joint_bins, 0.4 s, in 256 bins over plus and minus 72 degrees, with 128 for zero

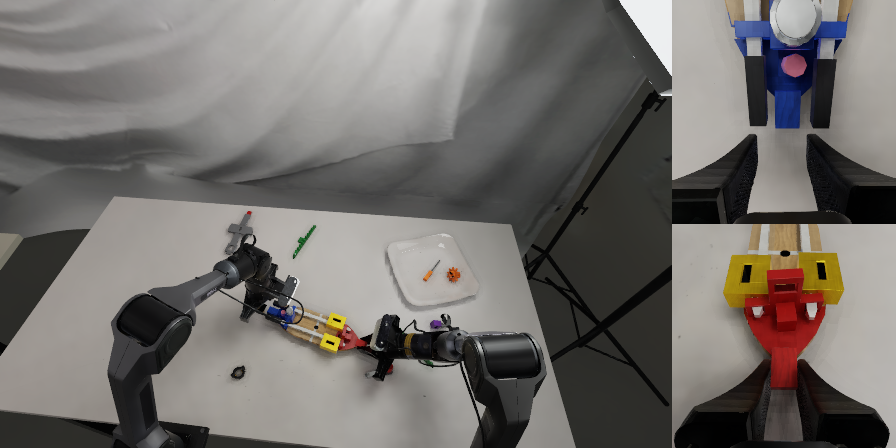R joints 8 111 -34 -83 -45 23, 275 -104 25, 19 74 -65, 97 -26 0, 18. L joints -21 114 -75 1 57 82, 350 168 50, 2 1 -100, -97 26 -1, 37. Camera -70 -37 919, 64 3 -77, 9 -100 3

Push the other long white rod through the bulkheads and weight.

128 128 128 128 128 128 11 127 128 129 128 127 127 96
